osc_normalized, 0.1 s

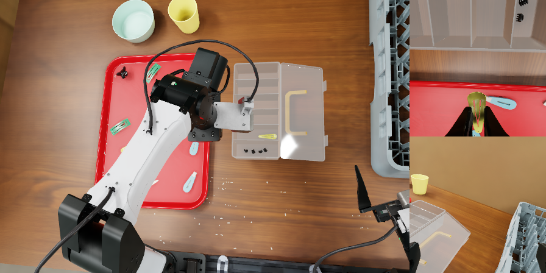R 237 -194 206, 94 34 -2, 34 -92 22, 94. L 327 137 114, 7 -4 -100, -100 -3 -7, 11. Camera 149 3 869, 19 19 -96, 5 -98 -18

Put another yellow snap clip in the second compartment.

[0.000, 0.000, 0.000, 0.000, 0.000, 0.000, -1.00, -0.006, -0.065, -0.016, 0.001, -0.003, -0.010, 0.83]
